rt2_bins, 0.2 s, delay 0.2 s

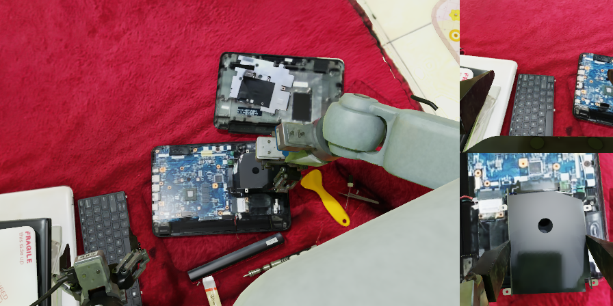R 319 -124 51, 17 38 -91, 92 -39 0, 71. L 302 198 226, 80 -14 -58, -16 -99 1, 101. Camera 101 56 1192, 23 -11 -97, -43 -90 0

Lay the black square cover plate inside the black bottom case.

0 128 128 128 128 128 128 85 128 128 128 128 128 128 0
